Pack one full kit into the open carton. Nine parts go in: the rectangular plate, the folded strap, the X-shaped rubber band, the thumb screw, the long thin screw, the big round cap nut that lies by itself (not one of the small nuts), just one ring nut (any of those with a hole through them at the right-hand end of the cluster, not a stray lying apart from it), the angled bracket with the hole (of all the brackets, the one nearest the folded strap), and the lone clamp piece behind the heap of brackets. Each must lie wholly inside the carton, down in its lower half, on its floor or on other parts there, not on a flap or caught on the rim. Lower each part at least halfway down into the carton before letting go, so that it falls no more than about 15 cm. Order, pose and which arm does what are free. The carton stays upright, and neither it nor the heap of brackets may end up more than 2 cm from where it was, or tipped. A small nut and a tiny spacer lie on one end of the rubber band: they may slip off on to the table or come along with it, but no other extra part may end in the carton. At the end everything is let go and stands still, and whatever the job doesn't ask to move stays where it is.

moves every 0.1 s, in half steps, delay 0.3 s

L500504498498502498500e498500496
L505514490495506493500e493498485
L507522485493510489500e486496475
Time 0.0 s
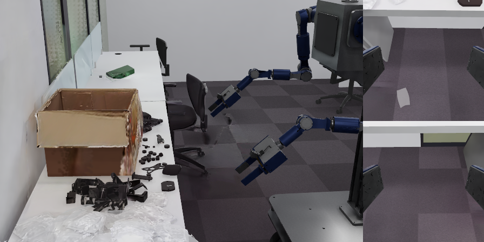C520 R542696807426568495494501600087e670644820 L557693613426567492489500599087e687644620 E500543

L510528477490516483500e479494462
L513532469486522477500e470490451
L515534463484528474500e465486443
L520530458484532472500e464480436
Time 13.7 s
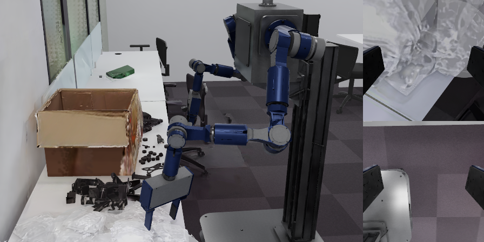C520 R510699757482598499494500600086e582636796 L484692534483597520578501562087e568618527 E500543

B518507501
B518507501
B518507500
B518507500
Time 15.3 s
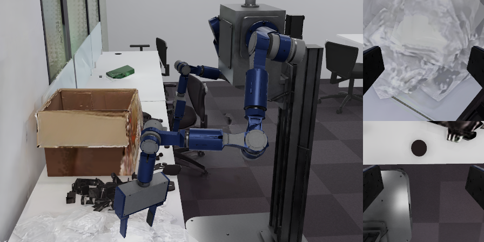C520 R492699748482598499494500600086e564636787 L467692525483597519578501562087e551618518 E500543

B518507500
B519508501
B514506501
B509504500
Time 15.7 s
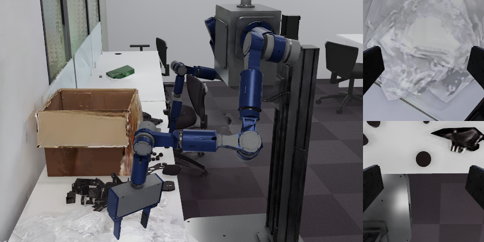C520 R487699746482598498494500600086e560636785 L462692523483597519578501562087e547618515 E500543

B505502500
hold
hold
hold
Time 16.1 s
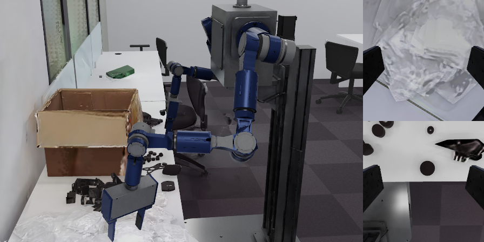C520 R484699744482598498494500600086e556636783 L459692521483597519578501563087e543618514 E500543

hold
R500512502500500500493
R500524504500500500493
R502528504500500500487
R502520502500500500487
R500520502500500500487
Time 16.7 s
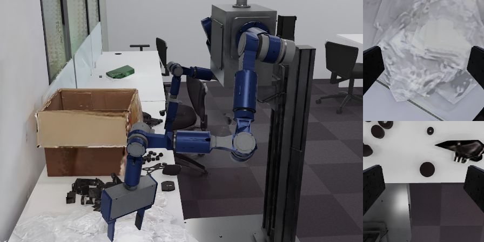C520 R483700744482598499494500600082e556636783 L459692521483597519578501563087e543618513 E500543

R500526502500500500487
R502528502500500500487
R502528502500500500487
R500520502500500500488
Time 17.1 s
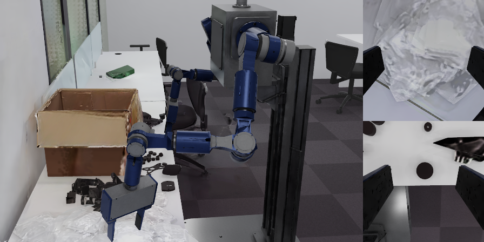C520 R483705745482598499495500600063e558636783 L459692521483597519578501563087e543618513 E500543

R500522502500500500493
R498526502
R500524500
R498522500
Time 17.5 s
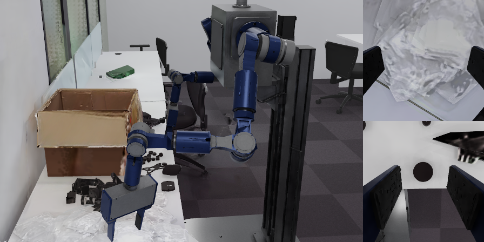C520 R483710746482598499495500600046e559636782 L459692521483597519578501563087e543618513 E500543

R496524500
R496524500
R496520500
R498516500
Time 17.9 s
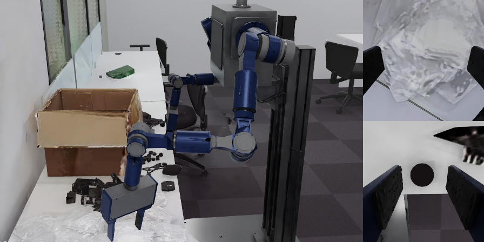C520 R483715746482598499495500600044e559636781 L459692521483597519578501563087e543618513 E500543

R498514500
R498508500500500500493
R498500498500498500493
R500500498500498500487
